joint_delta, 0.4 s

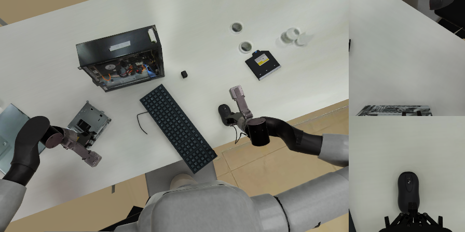R joints 90 81 -128 -133 109 18 -51, 315 -273 99, 44 -1 -90, 11 -99 7, 0. L joints -99 77 124 -99 5 -25 -61, 323 361 93, -6 -16 -98, -70 71 -7, 20. Camera 174 19 1006, 20 -4 -98, -20 -98 0

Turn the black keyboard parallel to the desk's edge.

L485512493482494507479480
